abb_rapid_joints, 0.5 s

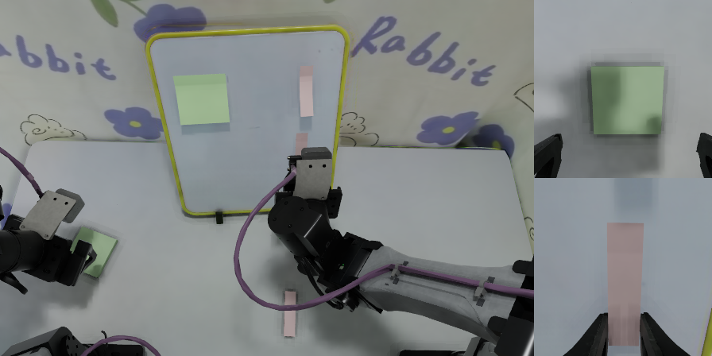R joints 56 99 39 28 47 26, 321 -47 129, 93 8 -36, 7 -100 -3, 20. L joints 21 62 34 -51 10 40, 184 352 85, 24 -9 -97, -32 -95 0, 89. Camera 53 7 728, 38 1 -92, 2 -100 0
T_ROB_R: MoveAbsJ [56.4,98.5,39.2,27.6,47.0,26.4], vmax, fine, tool0;
T_ROB_R: g_MoveTo 20.1;
T_ROB_L: MoveAbsJ [21.4,62.0,34.3,-51.3,9.5,39.5], vmax, fine, tool0;
T_ROB_L: g_MoveTo 89.4;

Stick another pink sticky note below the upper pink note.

T_ROB_R: MoveAbsJ [56.8,98.6,38.7,27.8,47.5,26.5], vmax, fine, tool0;
T_ROB_R: g_MoveTo 13.1;
T_ROB_L: g_MoveTo 89.6;
